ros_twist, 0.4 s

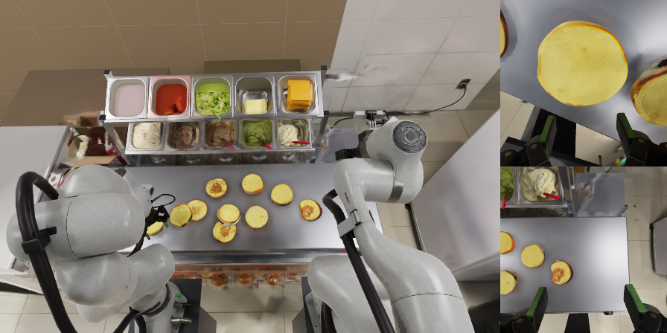R 349 -359 395, 46 -2 -89, 2 -100 3, 85. L 249 345 51, -18 -13 -97, 61 -79 0, 70. Camera -184 -38 1189, 54 1 -84, -1 -100 -2

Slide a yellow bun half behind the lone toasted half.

right_twist: {linear: {x: 0.000, y: 0.000, z: 0.000}, angular: {x: 0.00, y: 0.00, z: 0.00}}
right_gripper: {position: 0.085}
left_twist: {linear: {x: -0.001, y: 0.003, z: -0.022}, angular: {x: 0.00, y: 0.00, z: 0.01}}
left_gripper: {position: 0.070}
